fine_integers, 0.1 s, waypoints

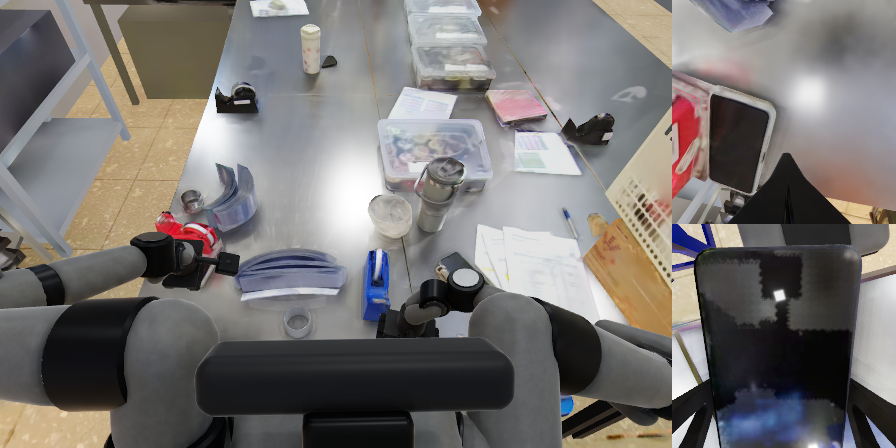R 269 -149 13, -18 4 -98, 23 97 0, 81. L 397 313 106, 23 7 -97, -97 1 -23, 0. Camera -82 19 851, 65 -2 -76, -1 -100 2
26856,-14852,1257,-3496,-29406,-341,8128,39744,31344,10577,-20671,20731,-1654,0

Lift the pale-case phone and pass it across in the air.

26851,-14859,1255,-3577,-29454,-333,3958,40691,32173,10159,-20375,20652,-1846,0
